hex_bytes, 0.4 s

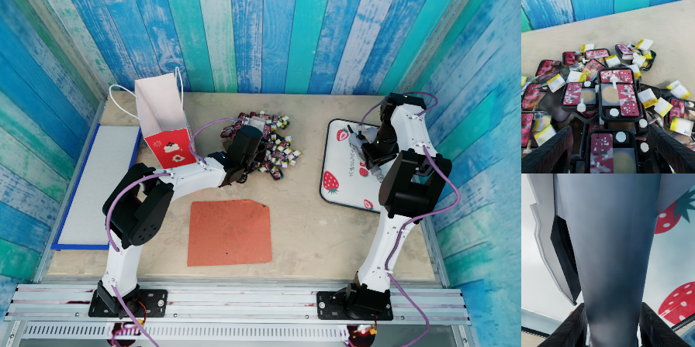R 375 770 449, 4 99 -13, 94 1 34, 32. L -2 747 531, 26 52 82, 95 1 -31, 52. Camera 839, 1 88 47, 100 -2 0

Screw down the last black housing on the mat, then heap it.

8C086496577D82A82FFFF90F7E971781277F83B6C0
